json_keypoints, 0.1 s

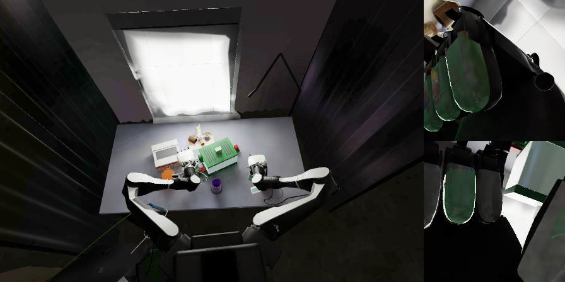R 343 -236 90, 10 55 -83, -97 25 5, 51, tips 47 109 72, 48 34 75, 23 73 8, 36 71 -7, 49 71 -22. L 446 98 80, 37 -47 -80, 91 37 20, 45, tips 26 -108 77, 27 -36 81, 18 -73 13, 35 -70 1, 50 -70 -13. Camera -133 8 1280, 51 -2 -86, -9 -100 -2
{"right": {"points": [331.8, -301.3, 190.4, 377.8, -244.9, 88.5, 308.8, -226.8, 92.4], "thumb": [46.7, 109.4, 71.5], "index": [47.9, 33.6, 75.2], "middle": [23.2, 72.7, 8.4], "ring": [36.4, 71.4, -7.2], "little": [49.1, 71.2, -21.6]}, "left": {"points": [401.7, 154.1, 176.2, 475.4, 109.6, 86.5, 416.5, 85.4, 73.6], "thumb": [26.1, -108.3, 77.2], "index": [26.9, -36.1, 80.7], "middle": [17.7, -73.1, 12.6], "ring": [34.7, -70.1, 1.3], "little": [50.5, -70.4, -13.2]}}

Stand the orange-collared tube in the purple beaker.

{"right": {"points": [325.0, -301.3, 189.2, 372.5, -246.2, 86.1, 296.1, -229.8, 89.3], "thumb": [46.7, 109.0, 71.5], "index": [48.0, 34.2, 75.1], "little": [49.0, 71.2, -21.7]}, "left": {"points": [398.2, 156.1, 187.1, 474.6, 113.5, 97.1, 407.8, 86.8, 82.9], "index": [26.9, -35.7, 80.8], "middle": [17.7, -73.1, 12.5]}}
